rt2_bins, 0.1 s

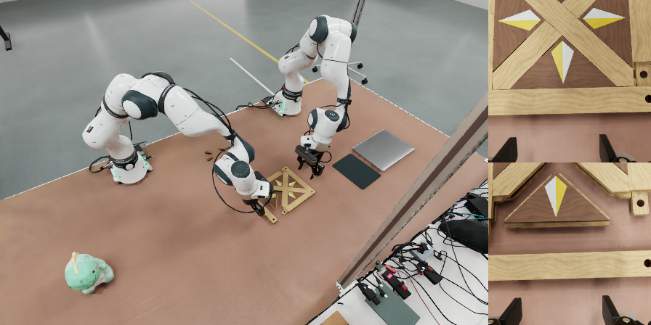R 521 -108 33, -3 24 -97, 100 9 -1, 80. L 491 230 39, 2 -24 -97, -99 -10 0, 80. Camera 1061 -512 1104, -56 36 -75, 53 85 1

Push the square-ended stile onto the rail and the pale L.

0 128 128 127 128 128 128 27 128 128 126 128 128 128 28
